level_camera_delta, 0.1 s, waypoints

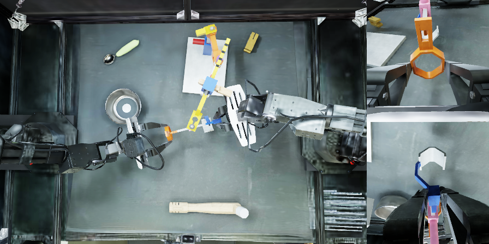R 82 710 60, -37 93 -5, 24 5 -97, 12. L -71 769 24, 90 36 26, 23 12 -97, 43. Camera 855, -2 100 8, 100 2 0

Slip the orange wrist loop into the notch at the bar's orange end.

R500500500500499499488 L501504501501500501457
